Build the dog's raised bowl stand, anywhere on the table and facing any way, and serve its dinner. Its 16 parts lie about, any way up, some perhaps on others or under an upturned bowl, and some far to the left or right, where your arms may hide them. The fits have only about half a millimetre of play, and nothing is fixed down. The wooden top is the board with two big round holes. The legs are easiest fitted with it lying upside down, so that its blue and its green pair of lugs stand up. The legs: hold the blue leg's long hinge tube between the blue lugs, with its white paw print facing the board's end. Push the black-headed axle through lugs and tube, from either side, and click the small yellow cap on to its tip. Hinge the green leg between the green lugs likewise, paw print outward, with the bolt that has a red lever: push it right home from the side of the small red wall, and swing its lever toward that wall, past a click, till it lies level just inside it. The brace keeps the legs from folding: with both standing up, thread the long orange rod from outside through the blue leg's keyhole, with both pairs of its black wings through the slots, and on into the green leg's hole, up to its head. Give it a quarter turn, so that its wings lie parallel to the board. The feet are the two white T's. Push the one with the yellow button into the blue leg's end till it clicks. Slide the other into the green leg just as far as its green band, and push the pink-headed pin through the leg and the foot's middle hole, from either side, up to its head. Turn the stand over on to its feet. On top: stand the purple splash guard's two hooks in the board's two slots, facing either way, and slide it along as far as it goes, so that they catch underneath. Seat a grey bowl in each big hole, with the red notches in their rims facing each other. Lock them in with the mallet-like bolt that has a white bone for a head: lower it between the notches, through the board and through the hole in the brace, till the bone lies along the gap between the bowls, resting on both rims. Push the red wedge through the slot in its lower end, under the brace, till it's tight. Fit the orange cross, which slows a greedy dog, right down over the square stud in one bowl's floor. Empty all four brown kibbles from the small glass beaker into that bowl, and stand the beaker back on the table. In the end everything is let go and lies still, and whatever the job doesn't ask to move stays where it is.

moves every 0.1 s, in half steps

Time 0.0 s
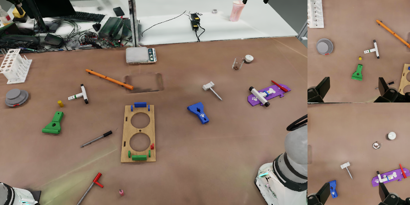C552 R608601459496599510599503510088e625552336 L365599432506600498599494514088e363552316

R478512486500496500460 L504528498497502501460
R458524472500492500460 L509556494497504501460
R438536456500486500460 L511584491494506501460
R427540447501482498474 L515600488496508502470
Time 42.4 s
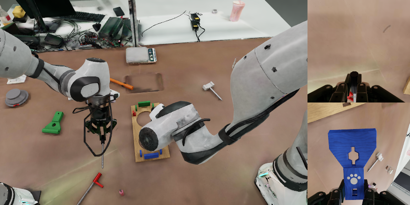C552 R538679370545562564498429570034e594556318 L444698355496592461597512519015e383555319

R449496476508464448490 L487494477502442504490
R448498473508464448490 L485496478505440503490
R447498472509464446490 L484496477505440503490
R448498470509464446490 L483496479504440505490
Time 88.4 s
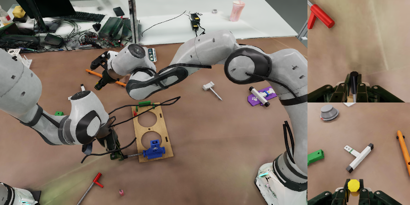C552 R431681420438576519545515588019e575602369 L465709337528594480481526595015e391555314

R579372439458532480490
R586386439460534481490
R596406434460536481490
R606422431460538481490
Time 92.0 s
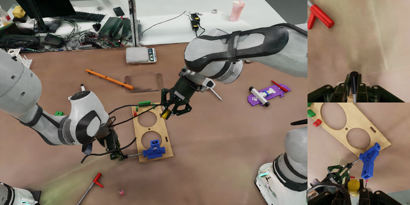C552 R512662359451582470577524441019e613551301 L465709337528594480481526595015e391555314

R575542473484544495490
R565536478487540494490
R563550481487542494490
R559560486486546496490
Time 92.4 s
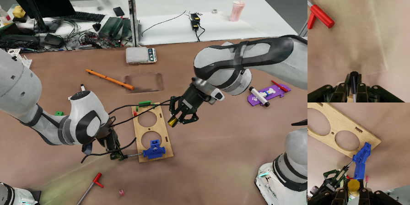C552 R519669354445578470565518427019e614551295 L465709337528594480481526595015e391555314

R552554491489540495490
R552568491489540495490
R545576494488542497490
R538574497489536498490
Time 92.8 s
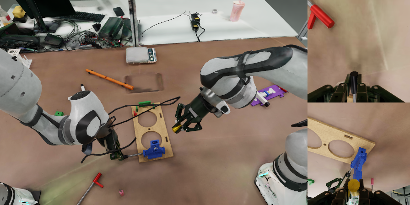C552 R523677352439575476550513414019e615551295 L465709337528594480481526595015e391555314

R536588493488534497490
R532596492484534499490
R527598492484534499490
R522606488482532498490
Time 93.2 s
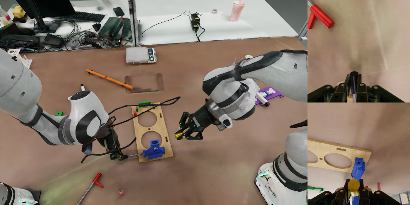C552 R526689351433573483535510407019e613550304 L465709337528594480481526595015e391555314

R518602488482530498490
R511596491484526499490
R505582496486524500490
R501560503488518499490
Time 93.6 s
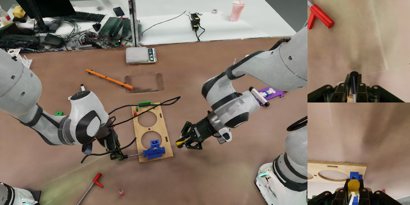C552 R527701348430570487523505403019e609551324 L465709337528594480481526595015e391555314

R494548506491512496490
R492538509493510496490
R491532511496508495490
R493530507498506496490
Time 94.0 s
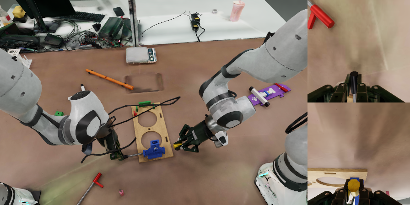C552 R525705348429569487520502402019e608554337 L465709337528594480481526595015e391555314

R495530504497504493490
R497530501497504493490
R498528499497504493490
R498528499497502493490
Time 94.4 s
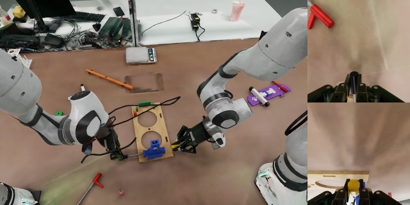C552 R523707348429569488518502402019e607557342 L465709337528594480481526595015e391555314

R504524501497502493490
R508518503499502494490
R509516504499502494490
R512512503499502494490
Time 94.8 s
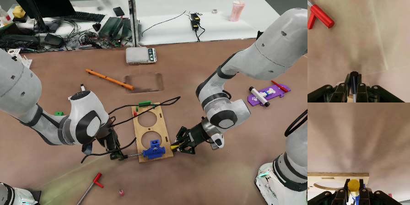C552 R522709348429569488518501402019e606558345 L465709337528594480481526595015e391555314

R511512502499502494490
R511510502499502494490
R509510501499502494490
R507508500
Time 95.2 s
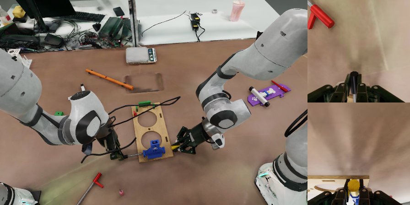C552 R523710348430570488518501402019e606558345 L465709337528594480481526595015e391555314

R503504499
hold
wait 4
R491500499
R482500498
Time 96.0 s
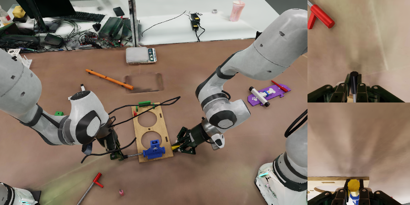C552 R523710348430571488517501402019e605558345 L465709337528594480481526595015e391555314

R476500496498502499490
R473502497
R478502497
R481504497
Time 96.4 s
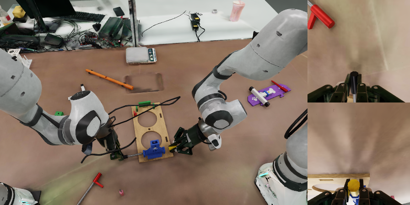C552 R520710347431571488517500401019e604559346 L465709337528594480481526595015e391555314

R482504498
R482504498498500499490
R484502499
R486502500
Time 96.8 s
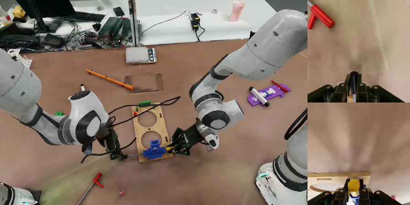C552 R517710347431571488516499401019e603560347 L465709337528594480481526595015e391555314

R490502501
R494502501
hold
hold
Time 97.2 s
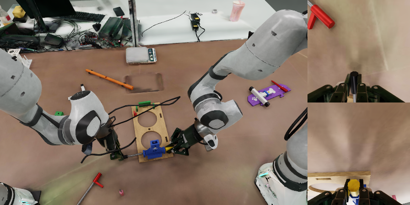C552 R516710347431571488516498401019e602561348 L465709337528594480481526595015e391555314

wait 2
R497500501 L506500502
R496500499 L512500503
R494500498 L517500504
R494500498 L521500504
R496500499 L527500506500502500490
L532502507
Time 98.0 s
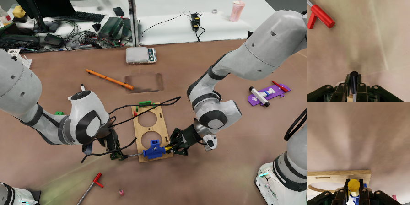C552 R515710347431571488516499401019e602561348 L465709337528594480481526595015e391555314

L538502508
L541504508
L545504508
L547506509
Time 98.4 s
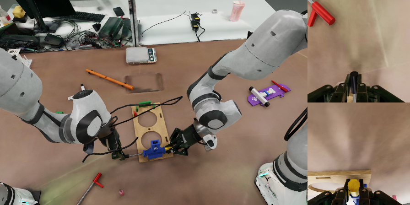C552 R516710347431572488516499401019e602561348 L467708337527594480481526595015e391555314

L549508509
L547510509
L547512509497502498490
L547514509
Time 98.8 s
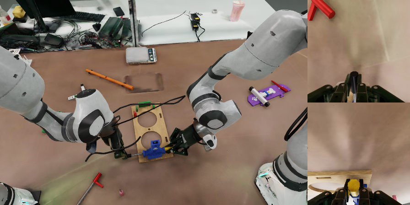C552 R515710347431571488517499401019e602561348 L469708338528594479481526595015e392556314

L547514509
L545514508
L545514508
L545516508
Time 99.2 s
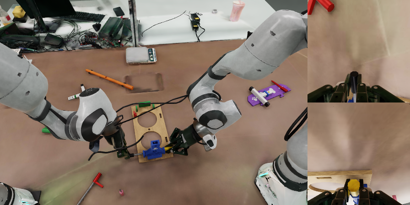C552 R515710347431571488516499401019e602561348 L472708338528594479482527595015e393557316

L545516508
L543516507
L543516507
L545516508
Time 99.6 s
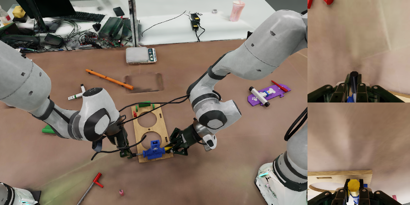C552 R515710347431571488516499401019e602561348 L475708339528594479482527595015e394557316

L539516507
L541514508
L542514509
L542514509
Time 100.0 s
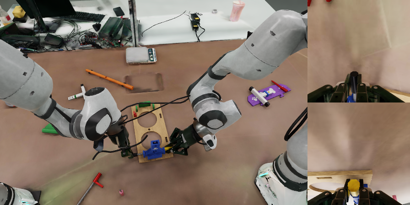C552 R515710347431571488516499401019e602561348 L476708339527594478482527595015e395558317

L548514508
L554514509
L554514509
R495498497501502503490 L557512511
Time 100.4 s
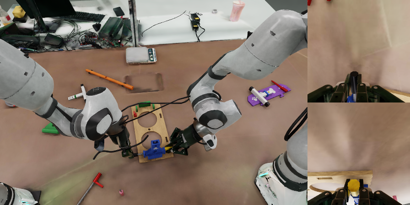C552 R515710347431572488516499401019e602561348 L476708339527594478482527595015e395558317

R489496495 L561512514
R483494493 L562510512501498496490
R478492493499498504490 L559510513
R474490492498498506490 L559508513502498494490
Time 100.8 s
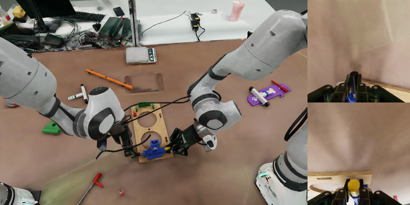C552 R515710347431571489516499401019e602561348 L479708339527594478482528594015e396559318

R470490495498498506490 L561508514502500494490
R473492497 L554508512
R478492497 L548510510
R481494497 L542510509
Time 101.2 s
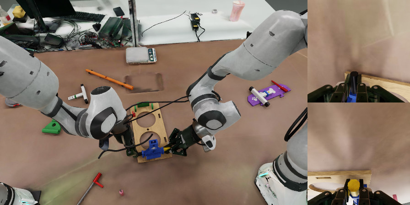C552 R514710346431571488516499401019e601561349 L481708340528593478482528594015e397560318

R479492498 L542508509
R479492498 L541508510
R479492498 L541508510
R479490498 L541506510
R479490498 L541506510
R479490498 L541504510
R488494499501500503490 L531504508
R500498500500500500490 L520502506501498498490
L511500502
L500500500500500500490
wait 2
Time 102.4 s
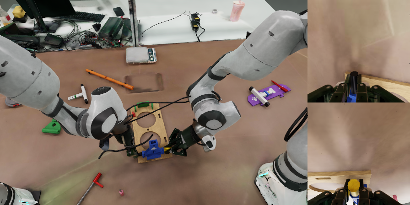C552 R514710346431571488516499401019e601561349 L481709340528593478482528594015e398560319

R500498500500500500518 L500500500500500500518
R500498500500500500518 L500500500500500500518
R500498500500500500518 L500500500500500500518
R500498500500500500511 L500500500500500500510
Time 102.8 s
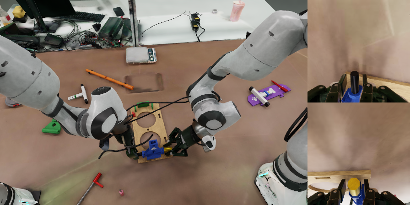C552 R514710346431571488516499401037e601561349 L481709340528593478482528594033e398560319

hold
hold
hold
hold
hold
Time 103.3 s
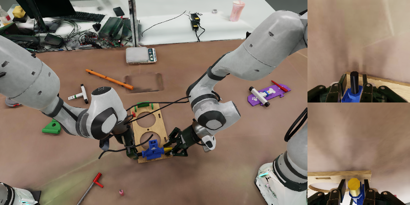C552 R514710346431571488516499401037e601561349 L481709340527594478482528594033e398560319

hold
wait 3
R512472501 L494472506
R519446503 L485446512
R529414503508488506500 L460416528504512501523
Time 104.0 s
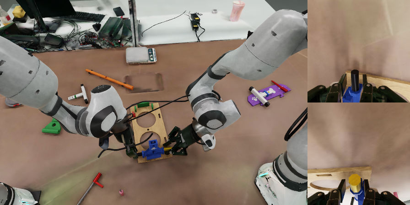C552 R513707347430570487515497401037e603559345 L481706340527593477482529594033e396558317

R541392503518476509500 L432396541507524500523
R545396501524470511492 L409410547512534501523
R549410499527468510492 L390434550513540502510
R544432495526472508492 L391464541515538503500
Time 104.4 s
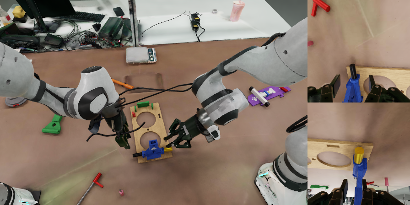C552 R514692347426565483528507404029e609551323 L472692347525594476496526597056e387552309

R533438493525470509500 L392484536514540504500
R522442493526466512500 L395494536514544504500
R514454493521470509500 L412498531512538503500
R508452496521468512500 L410496534513540502500
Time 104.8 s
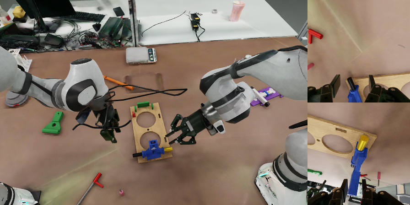C552 R516683346424562479541520411029e612550305 L460689352521595476514521597056e382550305

R503448495524466514500 L405494535515544503500
R503460495519472510500 L419496528512538503500
R501456496524468514500 L414496532514540504500
R498452492528464516500 L407494535515546503500
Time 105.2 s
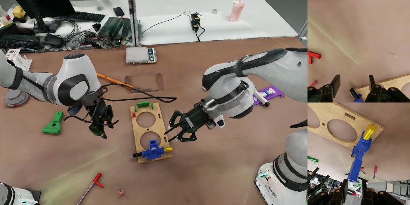C552 R514676344424559474551530419029e614551299 L450688357517596478532516593056e379549303

R489448491533458519500 L398496538517552504500
R482446491534456520500 L391496541517554504500
R472450491536454521500 L391496541517556504500
R464452488536454521500 L393496539517556504500
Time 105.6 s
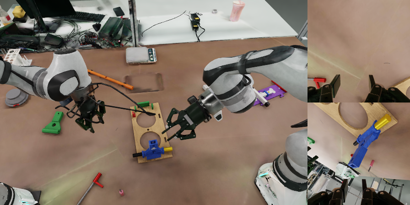C552 R512670342424556468560544433029e615551295 L439687362512597480552511585056e376548301

R457458489535454523500 L393496539517556504500
R453464488535454523500 L394496540517556504500
R451472487534454525500 L393496539517558504500
R447478486532454524500 L394496538517558504500
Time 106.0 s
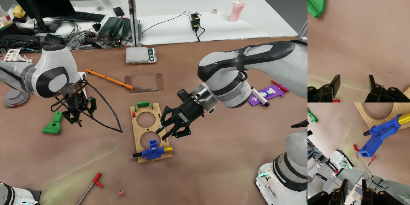C552 R505662338426554460567562459029e615551296 L425686369506599485575505566056e372548297

R443486484531454523500 L394498538518558502500
R439490484529452524500 L394498540518556502500
R438494488528454523500 L399500541518554502500
R441498495524460521500 L407500539518550502500
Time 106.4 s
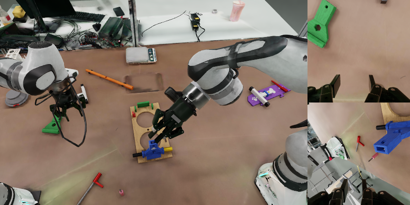C552 R499659333430554452567572483029e613551301 L411684375503599489590502544056e369547295

R448502502521466519500 L420502534518542502500
R454504508518472517500 L432504530515536503500
R462506511516478515500 L443504525513530502500
R467506514513482513500 L451504520512526503500
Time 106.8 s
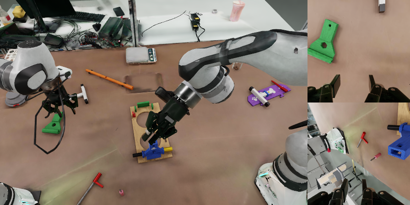C552 R494659331433553448564577497029e612550307 L403684379502600493595500530056e368547293

R471506515511484512500 L456504519512522503500
R475506517511486509500 L460504517511518502500
R475506517511486509500 L464504515511518502500
R475506517511488509500 L464504515509516504500
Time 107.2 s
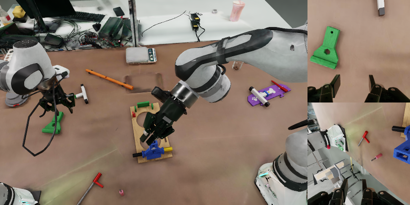C552 R493658330435553446562578503029e611550310 L400684381502600495597499523056e367547293

R475506517511488509500 L464504515509516504500
R477508516509490508500 L466504511509514504500
R479508517507492507500 L472504510508512503500
R482508519504494508500 L476504508508510503500
